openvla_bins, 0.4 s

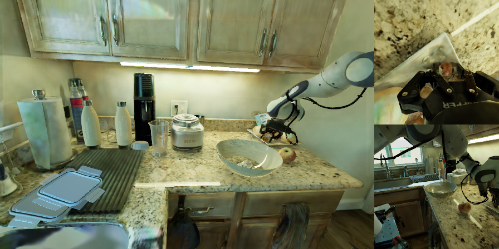R 550 103 1071, -18 80 57, -87 -40 29, 51. Camera 439, 5 -95 -32

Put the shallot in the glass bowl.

128 129 130 128 128 129 24
